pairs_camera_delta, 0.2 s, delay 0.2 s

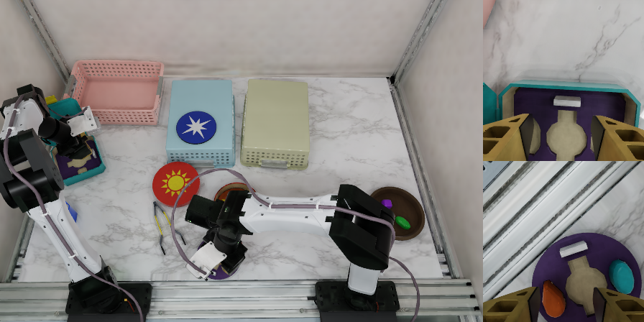R -55 249 901, -21 67 72, -75 -58 32, 40. L -455 -47 1066, 29 27 92, 45 81 -38, 42. Camera 969, 1 -51 -86

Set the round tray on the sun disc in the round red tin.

R: position x=-19 y=+10 z=-1 rotation rx=-1.7 ry=-16.9 rz=-13.1 grip=+1 | L: position x=+0 y=+0 z=+0 rotation rx=+0.0 ry=-0.1 rz=+0.0 grip=-1
